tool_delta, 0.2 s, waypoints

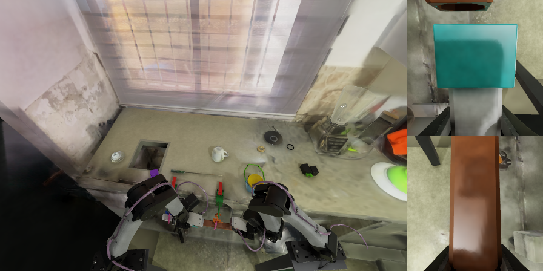R 173 1030 220, -57 81 13, 15 -6 99, 30. L -90 1013 252, 13 99 2, -15 4 -99, 30. Camera 875, 0 77 64, 100 0 0

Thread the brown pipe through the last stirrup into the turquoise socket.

R497499500500499500489 L511494491502504501489
